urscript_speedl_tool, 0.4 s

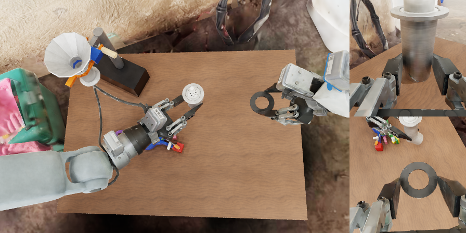R 113 660 203, -55 81 19, 32 -1 95, 48. L -36 775 249, 79 17 59, 59 0 -80, 34. Camera 967, -11 96 26, 99 11 0

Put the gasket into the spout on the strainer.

speedl(in_tool([0.092, -0.001, 0.066, 0.05, -0.02, -0.09]), a=5) # right
rq_move(153) # right
speedl(in_tool([0.000, 0.000, 0.000, 0.00, 0.00, 0.00]), a=5) # left
rq_move(205) # left
